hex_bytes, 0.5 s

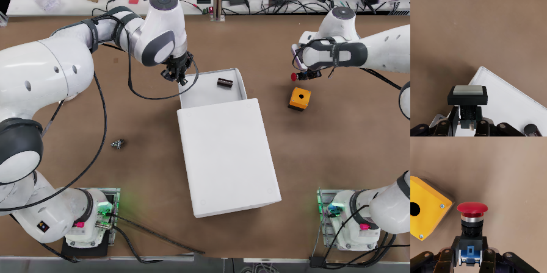R 434 968 618, 2 100 -1, -28 2 96, 29. L -108 805 508, -2 100 2, 72 0 70, 23. Camera 1056, -2 95 32, 100 2 0

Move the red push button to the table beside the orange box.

8057FB9F6809800803FFF6F08F99C47F58068FAFFD
